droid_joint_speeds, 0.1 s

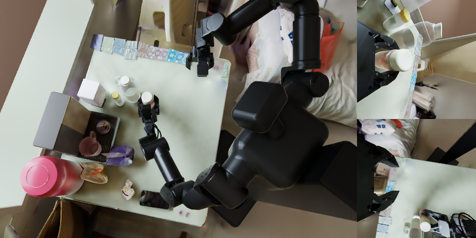R joints 55 -137 -43 -117 -22 19 56, 405 -176 289, 0 0 -100, 76 65 0, 82. L joints -14 23 -29 -77 16 8 -20, 548 71 113, 67 -61 -42, -67 -74 -1, 65. Camera 118 314 1457, 16 -19 -97, -76 -65 0

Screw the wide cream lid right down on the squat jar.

[0.00, 0.00, 0.00, 0.00, 0.00, 0.00, 0.00, 0.20, -0.08, -0.09, 0.26, 0.40, 0.05, -0.11, 0.32, 0.77]
